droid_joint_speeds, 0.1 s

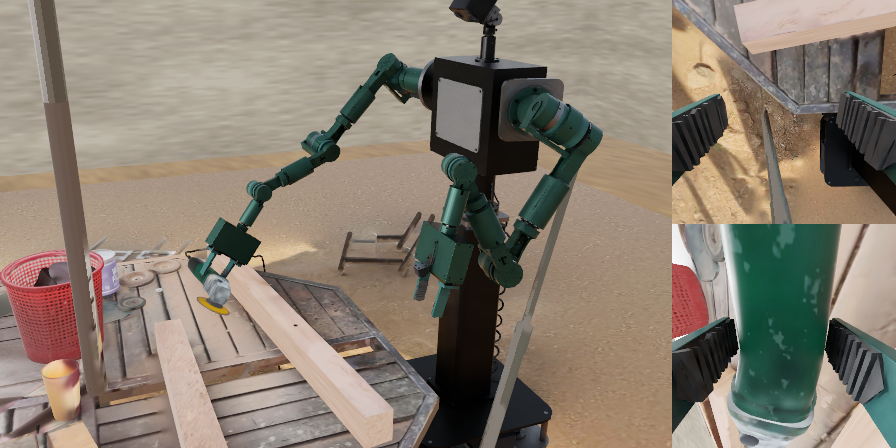R joints -50 81 85 -29 17 31 81, 712 -251 86, 61 15 -78, -75 -20 -63, 62. L joints 58 84 -91 -121 -3 140 -13, 351 466 271, 23 2 -97, -2 -100 -2, 80. Camera 984 1618 929, -32 -88 -34, -94 34 0

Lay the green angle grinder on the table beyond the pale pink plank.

[0.09, 0.04, 0.06, 0.32, 0.06, -0.21, -0.14, 0.73, 0.00, 0.00, 0.00, 0.00, 0.00, 0.00, 0.00, 0.00]
